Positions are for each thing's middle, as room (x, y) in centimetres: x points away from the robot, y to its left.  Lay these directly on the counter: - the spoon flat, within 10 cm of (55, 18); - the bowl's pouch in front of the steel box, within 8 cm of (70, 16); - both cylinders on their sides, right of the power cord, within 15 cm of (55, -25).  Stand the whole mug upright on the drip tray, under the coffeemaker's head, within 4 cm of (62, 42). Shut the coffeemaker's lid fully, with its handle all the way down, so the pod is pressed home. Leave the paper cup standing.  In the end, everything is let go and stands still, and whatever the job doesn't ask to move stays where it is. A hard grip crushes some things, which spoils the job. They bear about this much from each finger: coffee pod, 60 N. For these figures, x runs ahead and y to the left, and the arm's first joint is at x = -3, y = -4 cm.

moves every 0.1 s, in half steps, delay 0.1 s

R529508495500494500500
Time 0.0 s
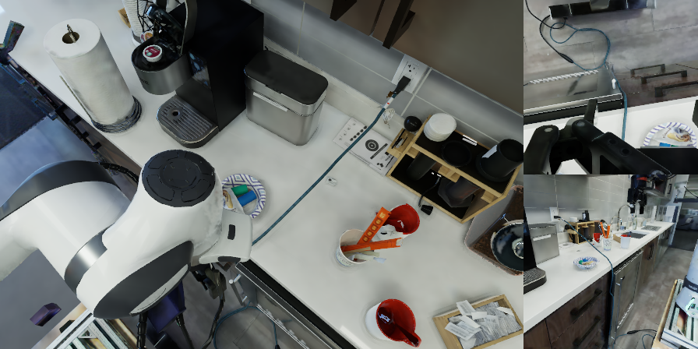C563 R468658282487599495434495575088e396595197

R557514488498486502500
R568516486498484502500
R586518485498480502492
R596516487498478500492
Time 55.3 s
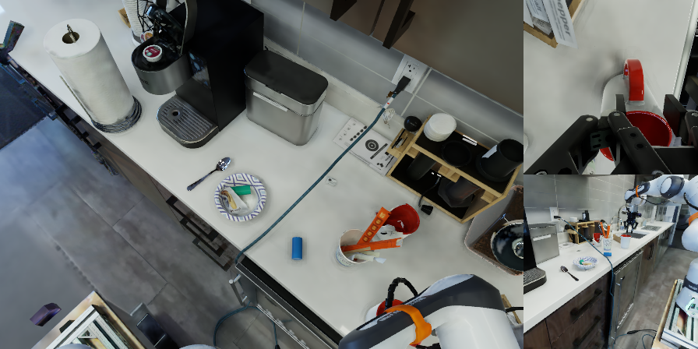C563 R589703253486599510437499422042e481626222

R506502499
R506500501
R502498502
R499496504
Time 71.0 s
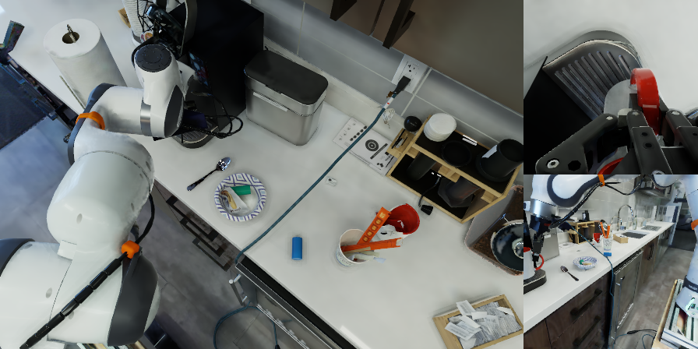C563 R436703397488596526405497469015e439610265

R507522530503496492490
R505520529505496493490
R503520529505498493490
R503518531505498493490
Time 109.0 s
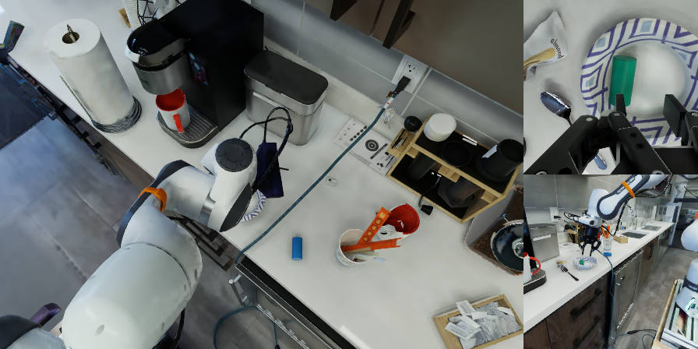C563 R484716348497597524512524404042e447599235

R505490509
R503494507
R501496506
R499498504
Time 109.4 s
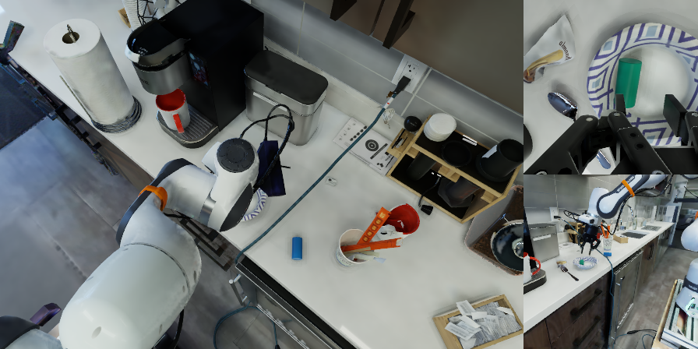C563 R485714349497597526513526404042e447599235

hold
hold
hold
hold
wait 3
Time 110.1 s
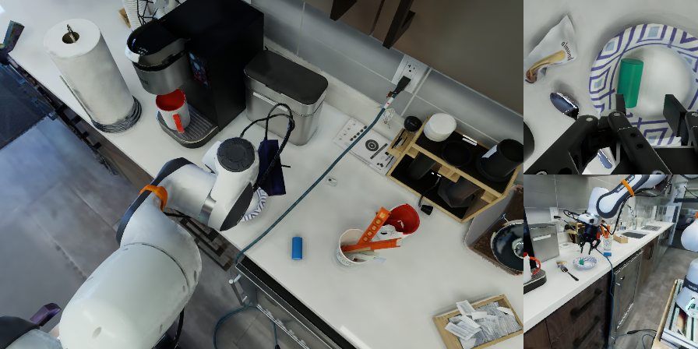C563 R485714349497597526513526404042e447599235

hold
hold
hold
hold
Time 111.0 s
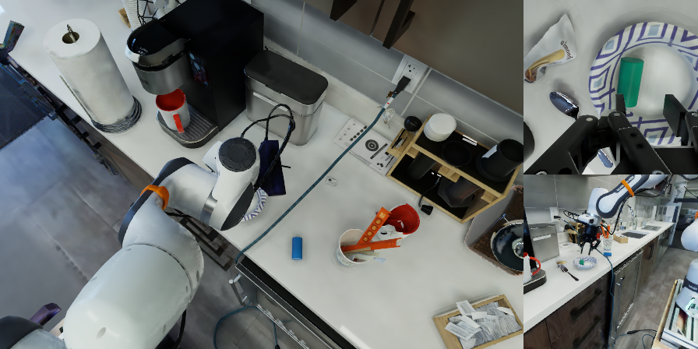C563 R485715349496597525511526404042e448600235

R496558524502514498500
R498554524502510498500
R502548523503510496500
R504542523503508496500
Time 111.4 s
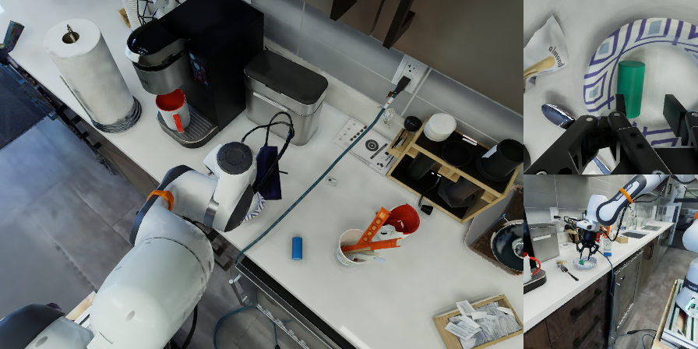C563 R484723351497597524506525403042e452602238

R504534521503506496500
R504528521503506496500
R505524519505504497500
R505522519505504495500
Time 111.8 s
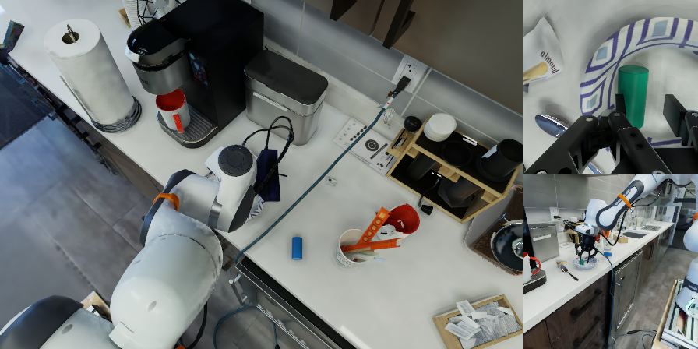C563 R483728352497597524504524403042e455605240

R503520517505504495500
R503518515503504494500
R503516515503504496500
R503512515503504496500
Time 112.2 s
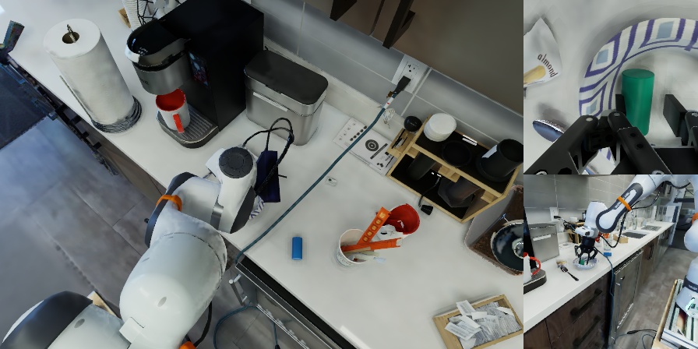C563 R484730353497597525504525403042e456606242

R504508513503504494500
R504506513503504494500
R504504511503504494500
R502504511503504494500
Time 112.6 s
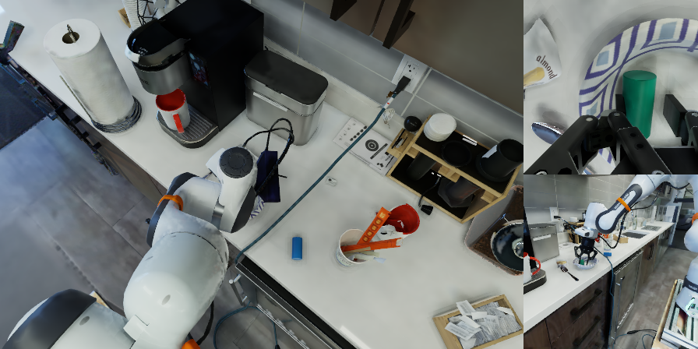C563 R484731353497597524504525403042e457607242

R504504511503504494500
R501504508
R501502504
hold
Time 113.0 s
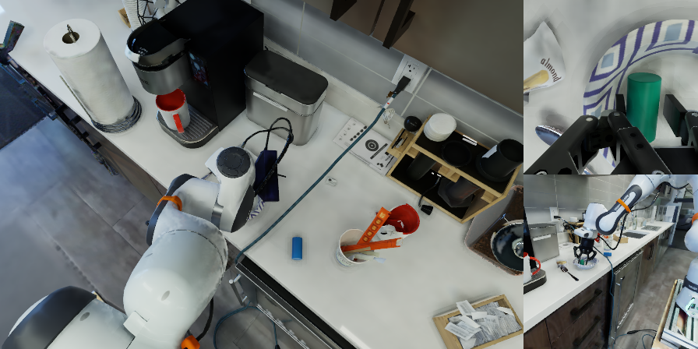C563 R484731354499597525503525403042e457607243

hold
hold
hold
hold
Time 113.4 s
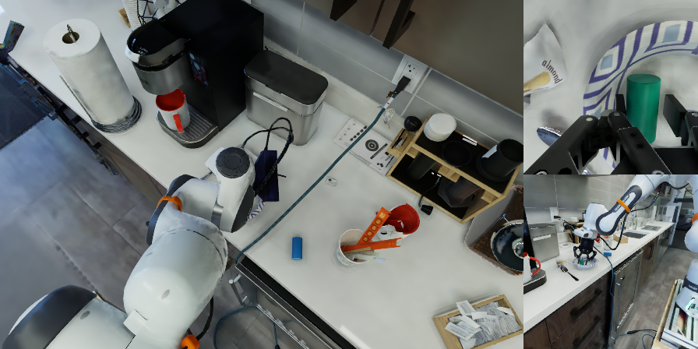C563 R484732355499597526503526403042e457607243

hold
R498500500500498500460
R498500500500498500460
R498500500500498500461
R498500500500498500471
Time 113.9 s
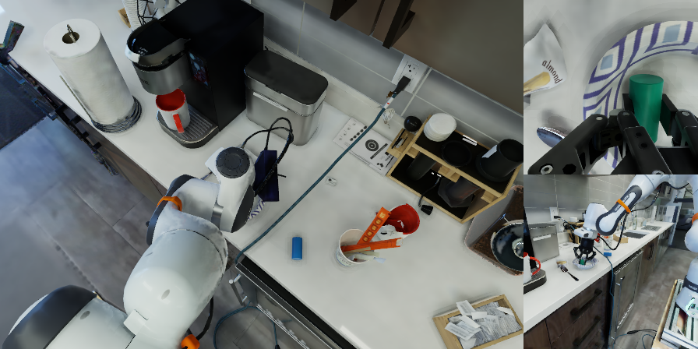C563 R484732355499597526503526403029e457607243

R498500498500500500471
R498500498500500500471
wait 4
R499470496
R497442491
R508404479
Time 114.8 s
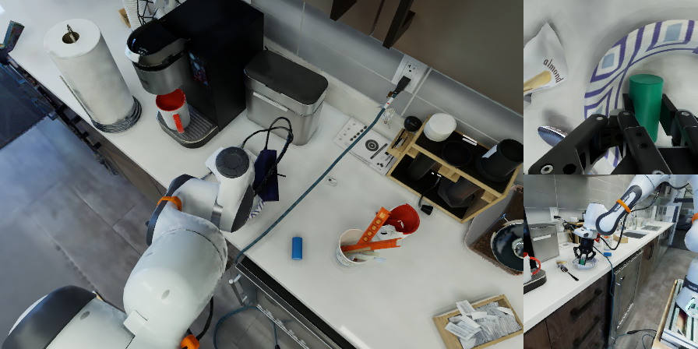C563 R484731355499596527503527404028e456606242

R517376462496504501490
R539380428490510500490
R556394402484516499490
R562428391484518499490
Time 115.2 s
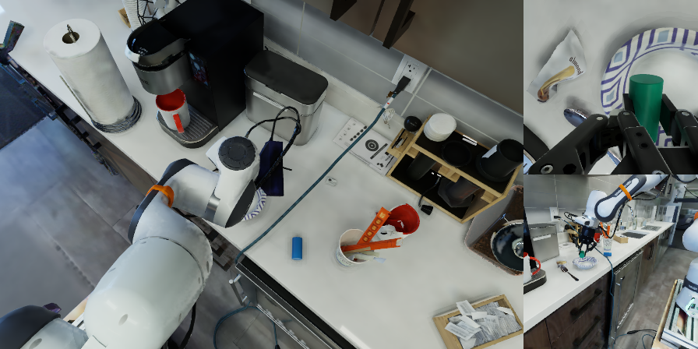C563 R487715352498596527499527404028e449601237

R558456390484518499490
R553476398484516501490
R548486403486516501490
R547488407487518504490
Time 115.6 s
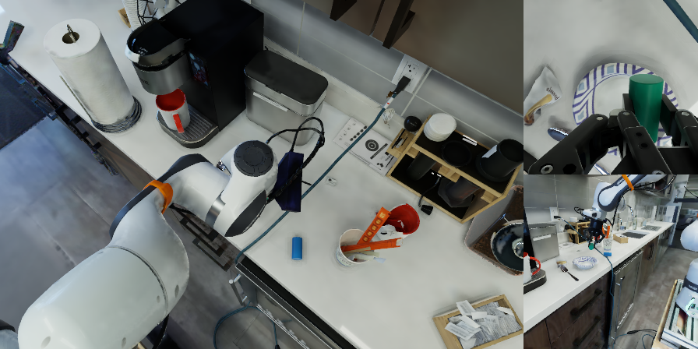C563 R498708338501598521490521403028e439596234

R549488409487518504490
R551492409487518504490
R550492411489516504490
R548496411491516505490
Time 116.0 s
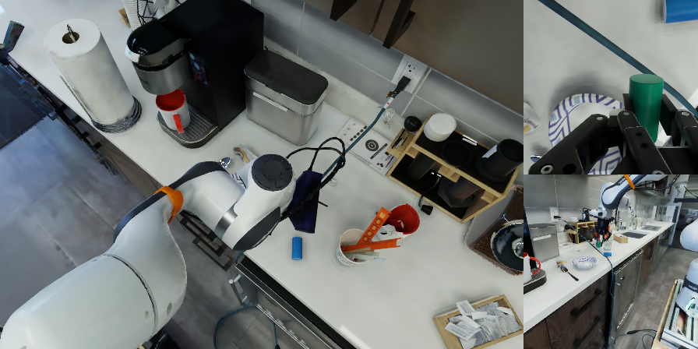C563 R506708326502599515480515403028e435594233

R548500413491518505490
R548504413489518504490
R548506415489518504490
R547514417489516504490
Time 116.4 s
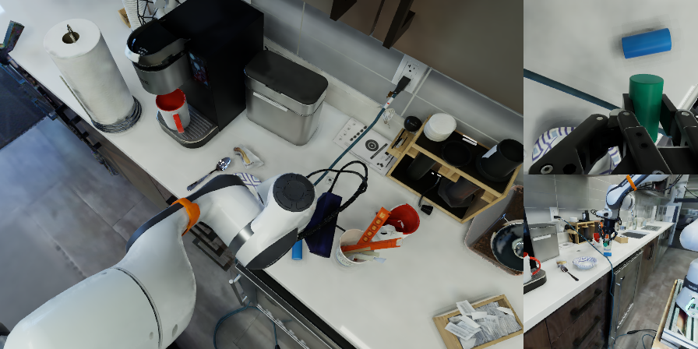C563 R515709313502599511471511405028e435594231

R547522419489516504490
R547528421489518504490
R546538427491518506490
R545546431491518506490
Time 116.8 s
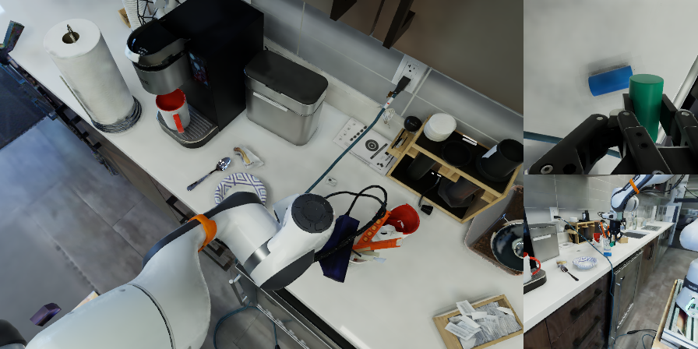C563 R523712301503600506464507407028e438595229

R546550435493518507490
R534536459495514507490
R529538473497512506490
R527538485499510504490
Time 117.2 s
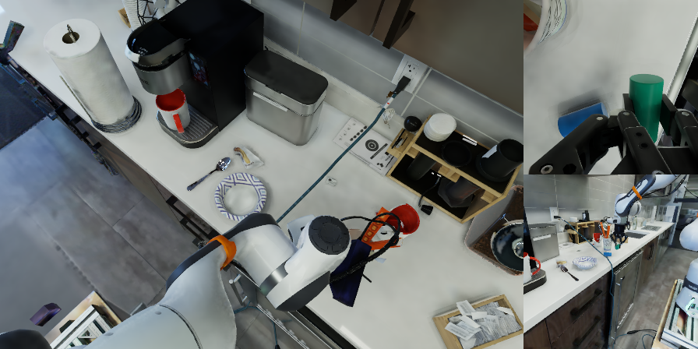C563 R528719290501600501457501410028e444597227

R526540488500510502490
R523532494500508502490
R518530501
R513526508
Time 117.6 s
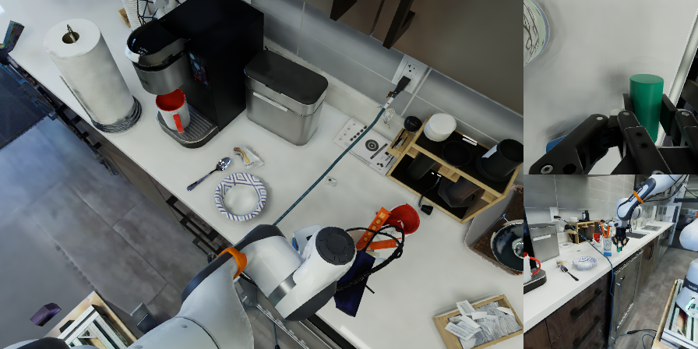C563 R531725287500600499454500411028e449599225

R510524512
R510522512
R510520510
R511520508
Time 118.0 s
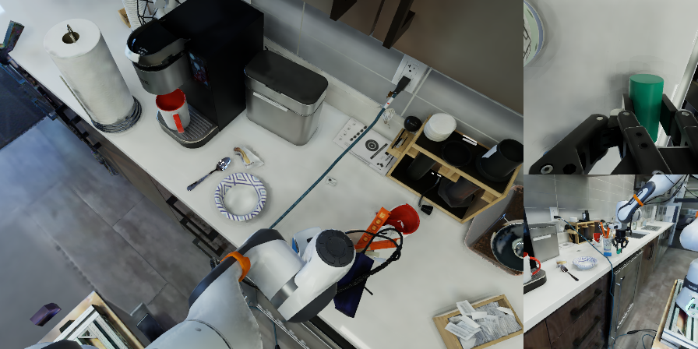C563 R531729287500600499454499411028e452600224

R511520508
R511516508
R511510508
R511506508
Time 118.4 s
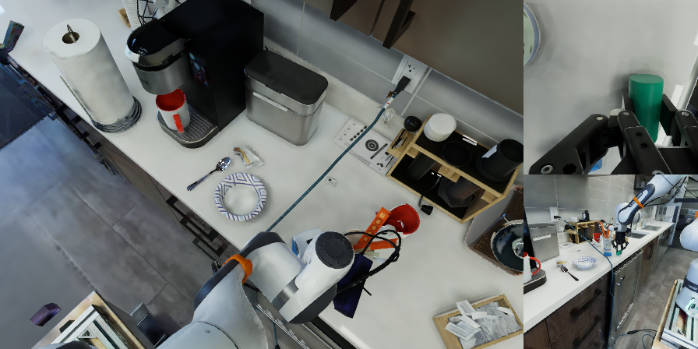C563 R531732287500600500454500411028e454601224

R511502508500502500514
R511500508500502500513
R511498508500502500513
R511498506500502500507
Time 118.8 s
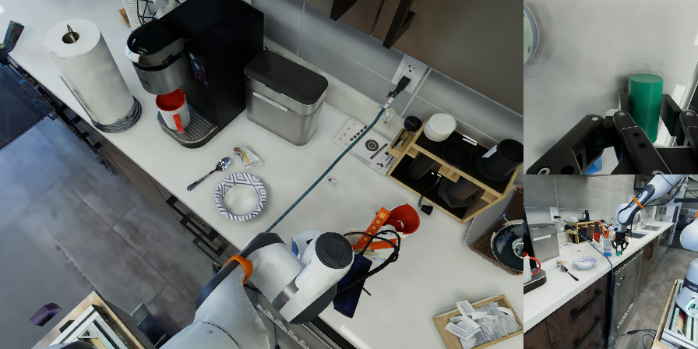C563 R531732287500600500454500411038e455602224

R509500506
R506500503
hold
hold
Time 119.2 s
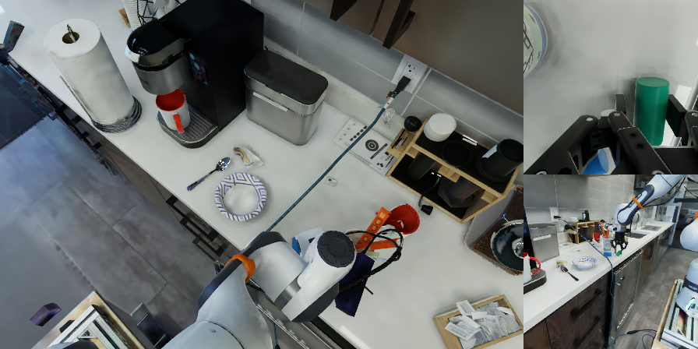C563 R533732288500600500453500412042e456602224

R496500497
R496498497
R496498497
R498498498
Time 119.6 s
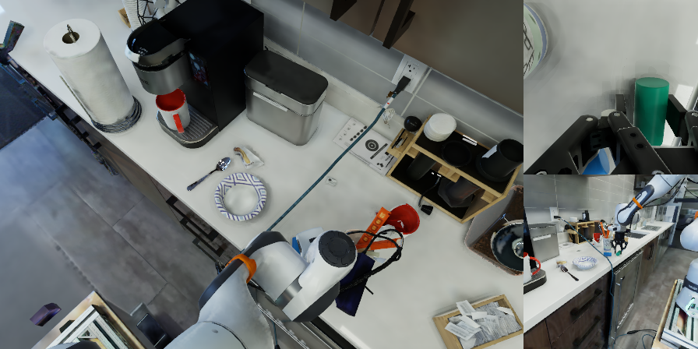C563 R533733288500600500453500412042e456602224

hold
hold
hold
R498468498
R498438498
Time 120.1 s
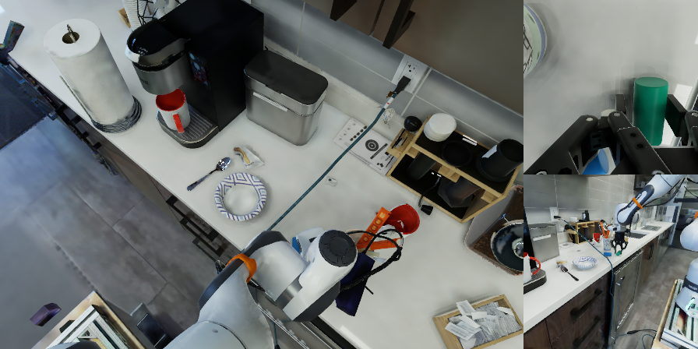C563 R532732288499600500453499412042e456602224

R498414500500500498513
R494398499502498498513
R491396494502498500528
R490398490502498500518
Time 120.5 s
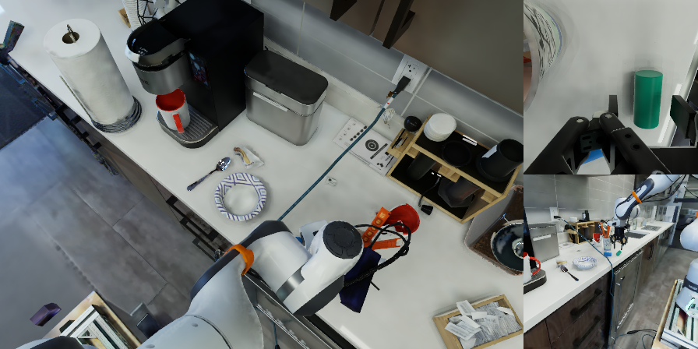C563 R534722289500600499452499412054e451599226

R490402490502498500533
R489406492502496500523
R491434492502496502513
R491462494
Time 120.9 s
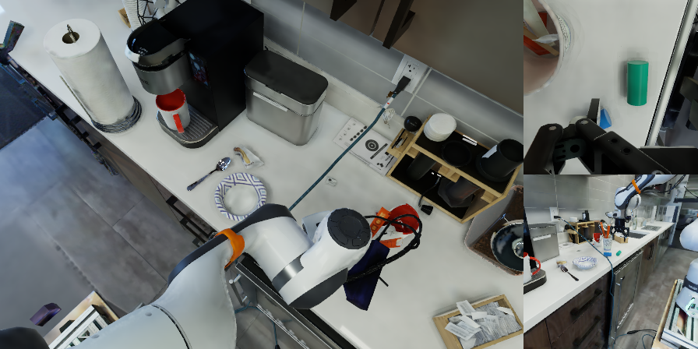C563 R533708288501600498452499413086e442596227

R491486494504496503500
R492498497506496503500
R492502497506498503500
R492502497
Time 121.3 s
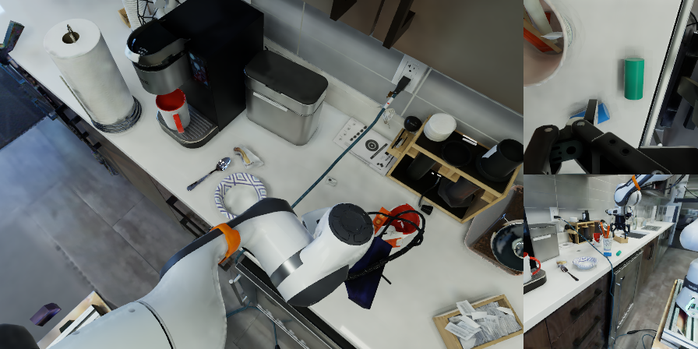C563 R533705288501600499452499412088e439595228

R492502497
R494502497
R496500497
hold
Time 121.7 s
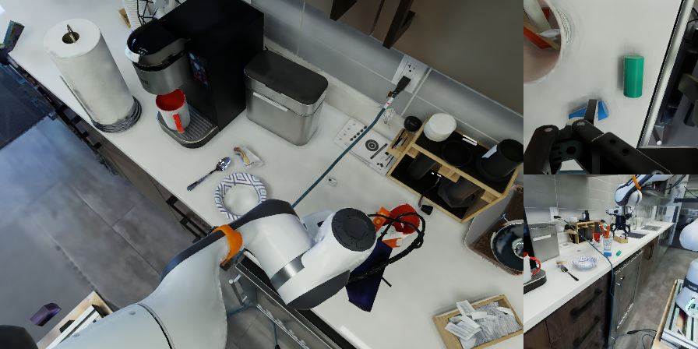C563 R532705288499600500453500412088e439595228

hold
hold
hold
hold
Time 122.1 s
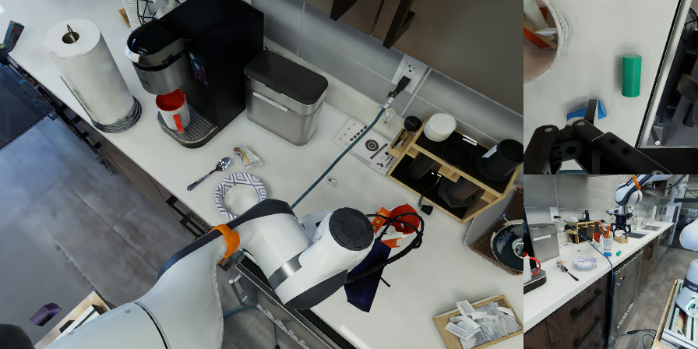C563 R532705287500600499453499412088e438594228

R504502503
hold
hold
hold
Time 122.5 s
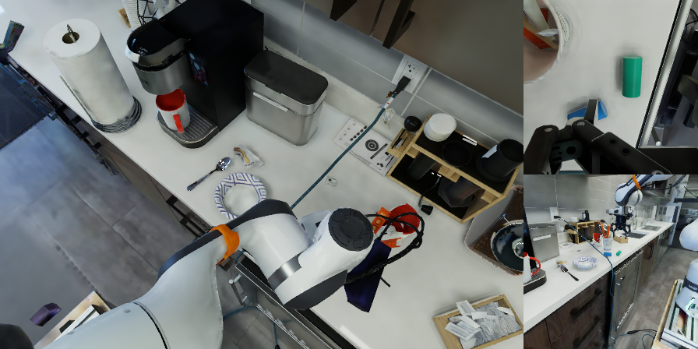C563 R532705288500600500453500412088e438594228

hold
hold
hold
hold
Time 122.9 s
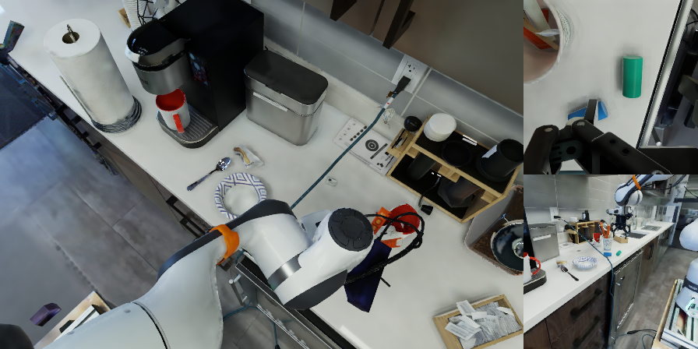C563 R532705288500600500453500412088e438594228

hold
hold
hold
hold
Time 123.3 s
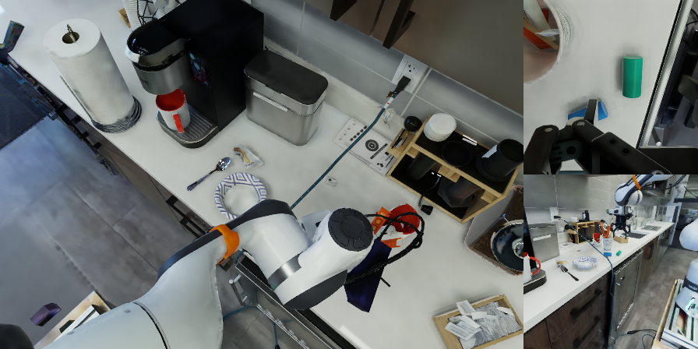C563 R532705288500600500453500412088e438594228

hold
hold
hold
hold
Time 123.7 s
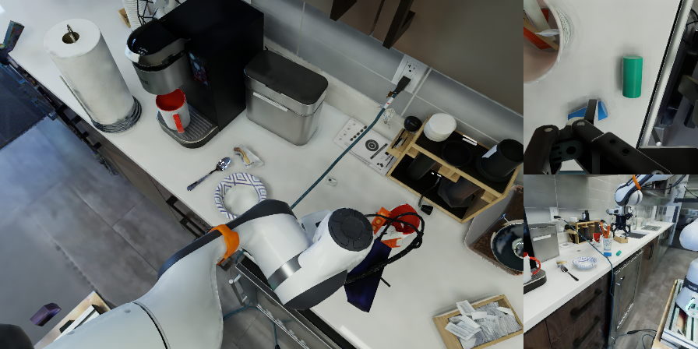C563 R532705288500600500453500412088e438594228

done
